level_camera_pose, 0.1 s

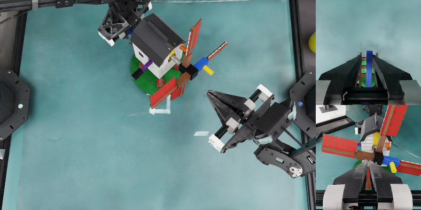R 102 567 147, -70 17 69, 70 0 71, 0. L -95 726 371, 0 100 1, 69 -1 72, 16. Camera 786, -2 98 22, 100 2 0
R526642287430517569570500571000 L476682343500600501569499572016

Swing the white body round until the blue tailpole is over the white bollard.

R523643289430517569570500571000 L476680343500600500569500573015
